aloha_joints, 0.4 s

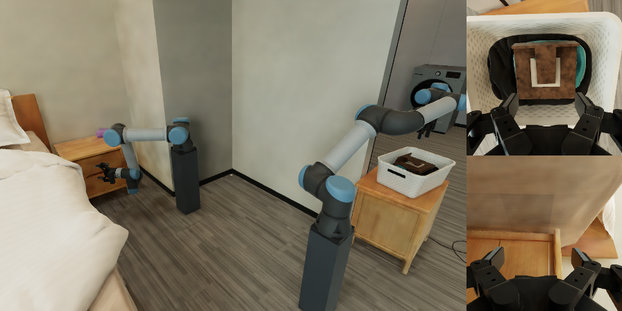R joints -220 1 97 -278 -99 -92, 535 -916 404, 67 -75 0, 2 1 100, 85. L joints -14 -37 27 -80 -90 -91, -835 666 768, 0 -1 -100, -98 22 -1, 72. Camera 977 1015 1338, -61 -67 -42, -74 67 0
[-0.237, -0.639, 0.477, -1.404, -1.569, -1.593, 0.85, -3.833, 0.018, 1.699, -4.854, -1.721, -1.598, 1.00]

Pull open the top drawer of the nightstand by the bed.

[-0.237, -0.639, 0.477, -1.404, -1.569, -1.593, 0.85, -4.099, 0.217, 1.347, -4.814, -1.586, -1.651, 1.00]
